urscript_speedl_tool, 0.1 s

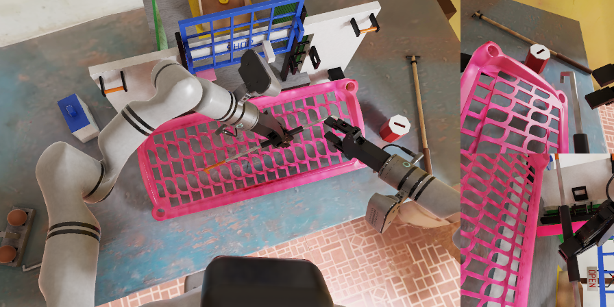R 221 726 271, -64 37 68, -21 -93 31, 45. L 123 747 269, 66 75 0, 32 -29 -90, 13. Camera 992, 0 96 29, 100 0 0

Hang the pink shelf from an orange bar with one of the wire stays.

speedl(in_tool([-0.126, -0.099, -0.022, -0.03, -0.51, 1.39]), a=5) # right
rq_move(73) # right
speedl(in_tool([0.000, 0.000, 0.000, 0.00, 0.00, 0.00]), a=5) # left
rq_move(255) # left
